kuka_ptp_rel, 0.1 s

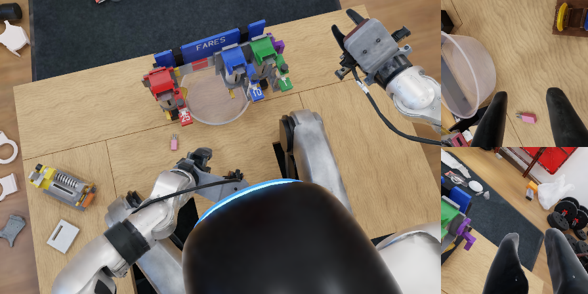R joints -2 -103 19 -19 66 -17 -22, 328 -269 463, 96 6 -29, 21 -83 52, 21. L joints -56 50 -72 -14 28 25 -39, 249 14 248, 32 -43 -84, -66 54 -52, 36. Camera 118 34 942, 21 -9 -97, -38 -92 0

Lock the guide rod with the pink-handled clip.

R: PTP_REL {A1 0.08, A2 -0.11, A3 0.00, A4 0.05, A5 0.09, A6 -0.13, A7 0.04}
R: GRIP(20.1)
L: PTP_REL {A1 -0.89, A2 -0.19, A3 -1.72, A4 0.59, A5 2.83, A6 -0.77, A7 -0.02}
L: GRIP(35.3)
